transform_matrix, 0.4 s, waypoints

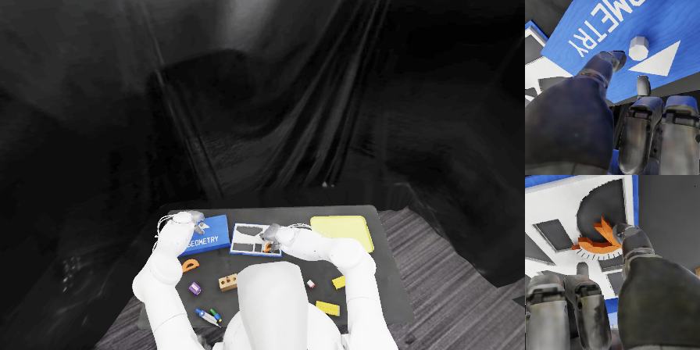R 539 -11 31, 8 4 -100, -89 -45 -8, 52, tips -51 -66 201, -49 -128 201, -22 -77 99, -3 -78 93, 16 -85 82. L 625 328 89, 0 0 -100, 99 14 0, 26, tips -48 74 197, -48 108 195, -28 75 100, -8 77 94, 9 86 86. Camera -46 25 1231, 66 -2 -75, -7 -100 -3
right matrix: 0.454 -0.888 0.075 0.539 -0.891 -0.452 0.039 -0.011 -0.001 -0.085 -0.996 0.031; gripper: 0.052; thumb: -0.051 -0.066 0.201; index: -0.049 -0.128 0.201; middle: -0.022 -0.077 0.099; ring: -0.003 -0.078 0.093; little: 0.016 -0.085 0.082
left matrix: -0.136 0.991 -0.002 0.625 0.991 0.136 -0.002 0.328 -0.002 -0.003 -1.000 0.089; gripper: 0.026; thumb: -0.048 0.074 0.197; index: -0.048 0.108 0.195; middle: -0.028 0.075 0.100; ring: -0.008 0.077 0.094; little: 0.009 0.086 0.086

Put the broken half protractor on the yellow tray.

right matrix: 0.455 -0.887 0.075 0.539 -0.890 -0.454 0.039 -0.011 -0.001 -0.085 -0.996 0.023; gripper: 0.055
left gripper: 0.029
